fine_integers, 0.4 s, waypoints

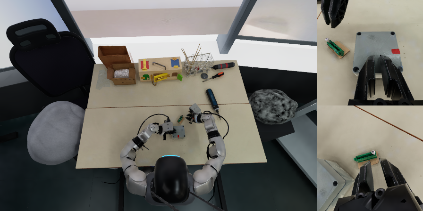R 387 -138 61, 39 58 -72, 82 -57 -1, 15. L 288 -52 69, 5 -85 -52, -100 -6 1, 9. Camera 26 42 1040, 41 0 -91, 0 -100 -1
38736,-13843,6141,-23248,-12052,-9319,1501,28804,-5199,6877,16588,-15490,9280,861

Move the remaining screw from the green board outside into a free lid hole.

40243,-11281,3188,-23148,-12021,-9337,1642,28810,-5193,6885,16593,-15480,9276,780
